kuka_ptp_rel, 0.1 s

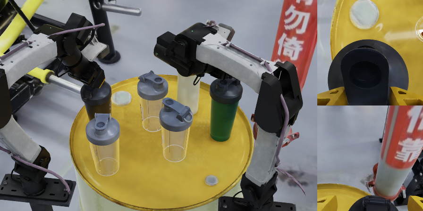R joints 54 89 90 -89 67 84, 280 -187 306, 75 -53 -40, -55 -83 7, 59. L joints -21 72 65 -56 4 5, 277 192 190, 41 -23 -89, -45 -89 2, 34. Camera -702 -127 1043, 72 9 -69, 12 -99 0

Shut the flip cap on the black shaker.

R: GRIP(60.2)
L: PTP_REL {A1 -0.11, A2 3.20, A3 3.44, A4 -3.59, A5 -0.24, A6 -0.05}
L: GRIP(23.6)
